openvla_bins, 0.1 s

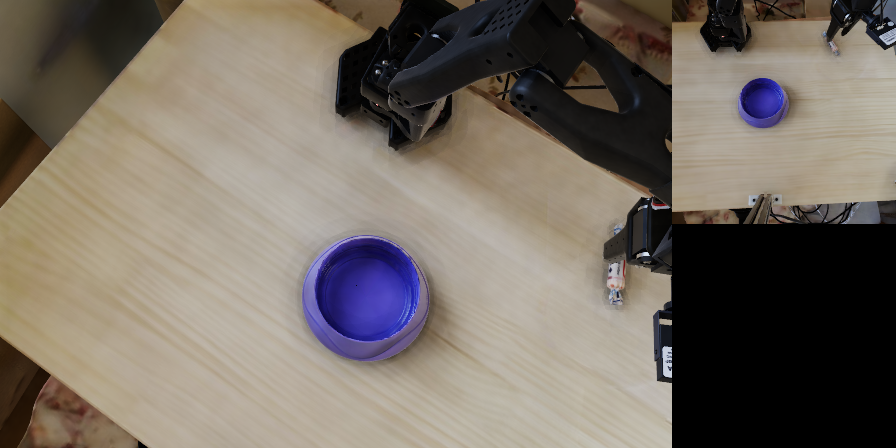R 235 28 568, 3 28 96, 99 14 -7, 29. Camera 593, 0 -28 -96

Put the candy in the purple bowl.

127 129 133 128 128 129 67
